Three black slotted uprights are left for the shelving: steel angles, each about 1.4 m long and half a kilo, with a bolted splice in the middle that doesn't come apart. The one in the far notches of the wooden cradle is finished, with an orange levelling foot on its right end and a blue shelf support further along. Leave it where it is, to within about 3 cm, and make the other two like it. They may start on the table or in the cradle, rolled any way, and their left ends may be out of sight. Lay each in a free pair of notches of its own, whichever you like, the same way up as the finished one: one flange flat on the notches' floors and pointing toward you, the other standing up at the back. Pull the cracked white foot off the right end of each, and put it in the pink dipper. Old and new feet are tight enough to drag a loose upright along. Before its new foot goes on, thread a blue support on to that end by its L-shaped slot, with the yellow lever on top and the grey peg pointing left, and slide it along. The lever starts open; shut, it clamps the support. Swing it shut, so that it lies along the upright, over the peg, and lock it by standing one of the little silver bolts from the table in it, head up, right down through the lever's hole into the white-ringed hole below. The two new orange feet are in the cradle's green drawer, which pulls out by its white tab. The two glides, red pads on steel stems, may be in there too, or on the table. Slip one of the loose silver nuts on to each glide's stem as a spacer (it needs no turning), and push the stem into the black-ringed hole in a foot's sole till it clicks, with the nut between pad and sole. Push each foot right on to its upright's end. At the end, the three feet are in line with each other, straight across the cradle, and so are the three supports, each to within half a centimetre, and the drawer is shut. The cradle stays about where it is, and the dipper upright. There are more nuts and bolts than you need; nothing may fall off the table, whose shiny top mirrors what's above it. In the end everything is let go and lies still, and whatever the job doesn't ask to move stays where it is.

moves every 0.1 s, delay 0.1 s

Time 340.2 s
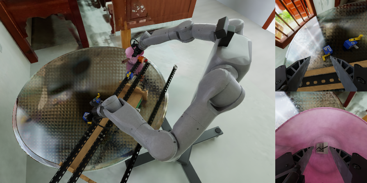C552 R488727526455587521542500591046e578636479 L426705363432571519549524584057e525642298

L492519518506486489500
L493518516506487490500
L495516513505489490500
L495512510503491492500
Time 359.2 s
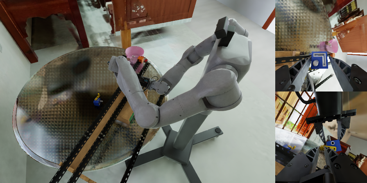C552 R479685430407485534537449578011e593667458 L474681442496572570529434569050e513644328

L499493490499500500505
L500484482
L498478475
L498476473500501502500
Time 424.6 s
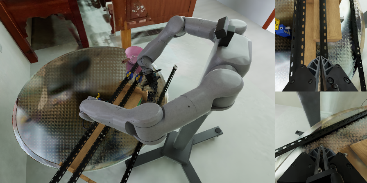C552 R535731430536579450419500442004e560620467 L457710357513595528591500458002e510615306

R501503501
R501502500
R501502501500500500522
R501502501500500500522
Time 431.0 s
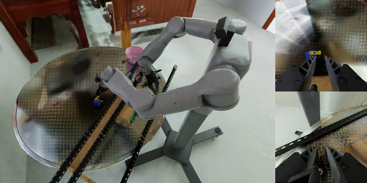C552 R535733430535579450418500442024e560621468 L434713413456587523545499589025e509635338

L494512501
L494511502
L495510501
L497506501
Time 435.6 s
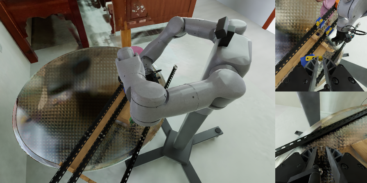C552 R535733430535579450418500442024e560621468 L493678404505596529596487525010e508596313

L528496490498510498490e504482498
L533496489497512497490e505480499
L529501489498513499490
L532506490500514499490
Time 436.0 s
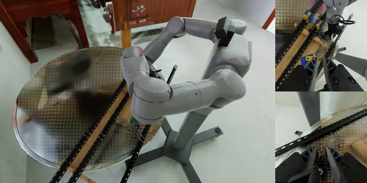C552 R535733430535579450418500442024e560621468 L504678399512596524598484512010e509591312

L525506493501510499490
L520513495503510500490e503490500
L521521496506513501490e502490501
L516515494503509501490
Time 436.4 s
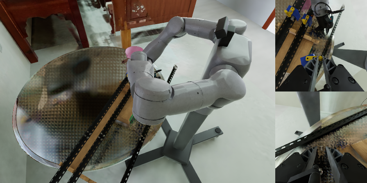C552 R535733430535579450418500442024e560621468 L514683396517596524599484495010e510590311

L512519497504508501490
L508527501509510502490
L512529498507508500490
L510529498507507501490
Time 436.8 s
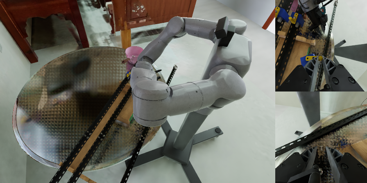C552 R535733430535579450418500442024e560621468 L518693395517594530597488480010e510592310

L508531501509509502490
L509531499508508501490
L505519499505504500490
L504515500504503500490
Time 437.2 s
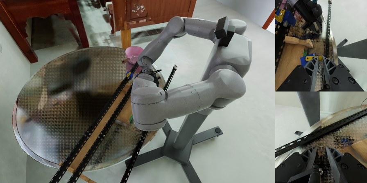C552 R535733430535579450418500442024e560621468 L520705395519591537595494469010e509598310

L503514502505504501490
L504515501504504500490
L503512501504504500490
L502509501503503501490
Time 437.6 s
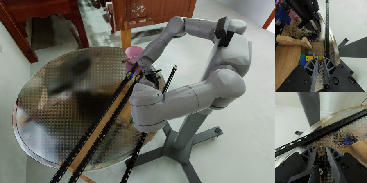C552 R535733430535579450418500442024e560621468 L521711395520589542593497463010e508601310

L503507501502502501490
L502505503503502500490
L502505502503502500490
L501505501
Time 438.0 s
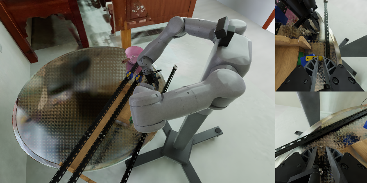C552 R535733430535579450418500442024e560621468 L522714395520588544592499460010e508603311

L502504502502501500490
L502504502
L501502502
L501500502
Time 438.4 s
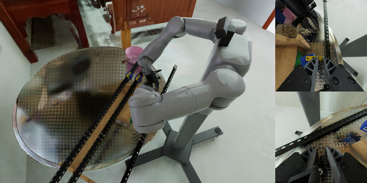C552 R535733430535579450418500442024e560621468 L522716395520587545591499459010e507604311

L501498503
L501498503
L501498503
L501498503
L501498503
L501498502
L501498502
L500498502
L500499502
hold
hold
L500498501
L499498501
L499499501
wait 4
L500503500500502500490
L500507500
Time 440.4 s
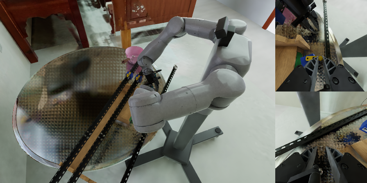C552 R535733430535579450418500442024e560621468 L522716396521587545591500459010e507605311

L500506499
L501506499499501500490
L501506499
L501507499500502500490
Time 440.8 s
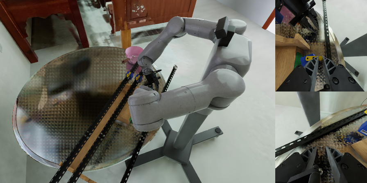C552 R535733430535579450418500442024e560621468 L522718396521587545590500457010e507605313

L501507498
L501507497499501500490
L501507498
L501505499
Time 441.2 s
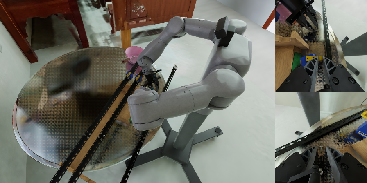C552 R535733430535579450418500442024e560621468 L522720396522587544590500456010e506607314

L501503499
hold
L500501499499501500518
L501501499499501500518
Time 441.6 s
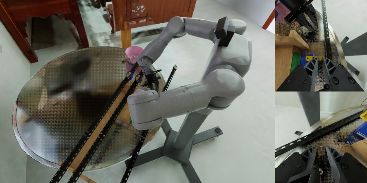C552 R535733430535579450418500442024e560621468 L522721396522587544589500455012e506607314

L500501499500500500514
hold
hold
hold
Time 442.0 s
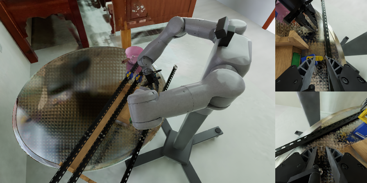C552 R535733430535579450418500442024e560621468 L522721396523587544589499455028e507606314

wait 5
R500489501 L496483491
R500478501 L491467482
R505480511502506500500 L485471476498500502500
R510488519503512500500 L484485471496500503500
R511495518503510499500 L490493478497499502500
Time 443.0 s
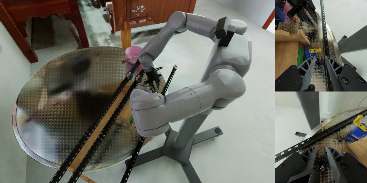C552 R537727432533580449415501447024e562615472 L519713387522588541589499454028e510601306

R511496517503509499500 L490498477497499501500
R512497519503512500500 L489502471495500501500
R513497520503512500500 L487503472495499502500
R513497520503512499500 L487503472495499502500e510502483
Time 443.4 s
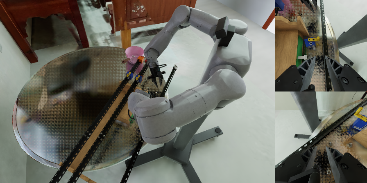C552 R541726439525582448408504461024e569610479 L515713376520591536589498455028e513598300

R514496521504513499500 L487504468494499502500e512503482
R513497520504512500500 L487503473495499502500
R513496519503512500500 L488503473495499502500
R513496521503513500500 L486503469495499502500
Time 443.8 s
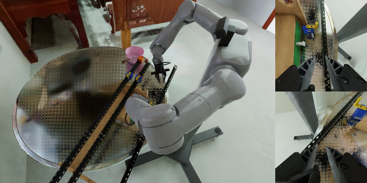C552 R547725447517584449403506477024e577606485 L511715364518594529589497455028e517599294

R512497520503512500500 L488503471495499502500
R512497519503512499500 L487503472495499502500
R514496520504513499500 L487503469495499502500
R512497519503512500500e528495511 L487503472496499502500
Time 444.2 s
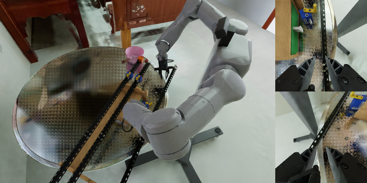C552 R552724455509587451400508495024e587603490 L506716351515596521590495456028e520598290

R512497519503512500500e529496510 L488503472495499502500
R514497521504513500500 L487503469494499502500
R512496519503512500500 L488503472495499502500e510505489
R512496519503512500500 L487503472496499502500e510506489
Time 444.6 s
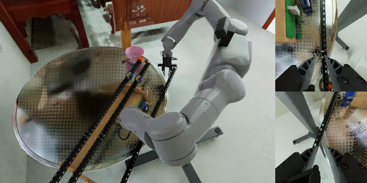C552 R557723463502589455401508512024e598600493 L501718339513598514590494457028e523598286

R512497519503513500500 L488503472496499502500
R512497517503512500500 L488503474495499502500
R506498510502507500500 L493501486
R504498508501505500500 L494501488498500501500
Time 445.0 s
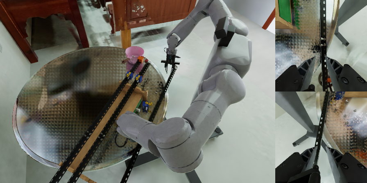C552 R562722470495591459404508528024e608599495 L497720328510599508591494458028e526600283

R505498509501505500500 L494501487
R506498509502506500500 L494501487498500501500
R505499508502505500500 L495500489
R503499506501504500500 L496500491498499501500
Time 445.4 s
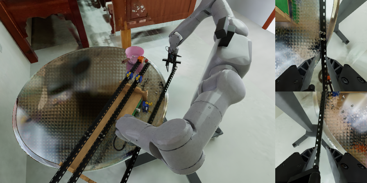C552 R564721473493592461407507535024e612598495 L495721323509599505590494458028e527600283

R503499505500503500500 L496500493
R502499503500502500500 L496500495
R502499503501502500500 L497500496499500500500
R502499503501502500500 L497500495
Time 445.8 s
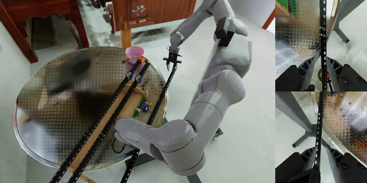C552 R565721475491592462408507539024e615598495 L494721320509600504591494459028e528600282

R502499503500502500500 L498500495
R502500503500502500500 L498500495499500500500
R501500503 L499499498
R501500502
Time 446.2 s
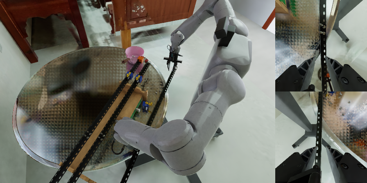C552 R566721476490592463409507541024e617598495 L494721318509600503591493459028e528600282

hold
hold
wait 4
R499508497 L501509499500499500500
R499515494 L503516499500498501500
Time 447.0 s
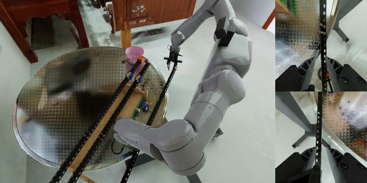C552 R566721476490592463409507542024e616599495 L493721318508600503591493459028e527600282

R500513494 L504513498
R500511495 L503511499499499499500
R498510496 L500511500
R499510495 L501511500
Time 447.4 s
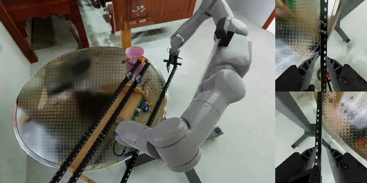C552 R566726474490592463409507542024e613601496 L494727318508600502592493461028e525601284

R499506496 L501507500
R499505497 L501506500
R497505497 L500506501
R498505497 L501506501
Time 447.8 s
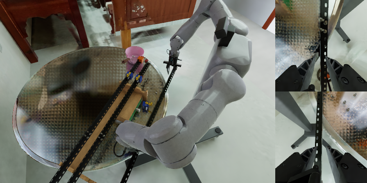C552 R566729473490592463409507542024e610602496 L495730318508600502592493461028e523602286

R498505497 L500505501
R498505497 L500505501
R498505497 L500506501
R498503498 L501504500
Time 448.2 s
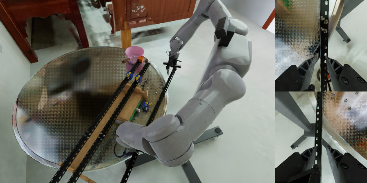C552 R565731472491593463409507542024e608603496 L495732318508600502592493461028e522603288

R498501499 L500502500
R498500499
R498500499500500501476 L500501501501499500472
R499500499500500500476 L500500501501499500472
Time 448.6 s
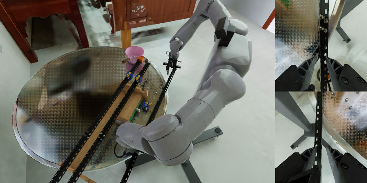C552 R565732472490592463409507542018e608604495 L495732318508600502592493461021e521603288

R500500499500500500489 L500500501500500500486
hold
hold
hold
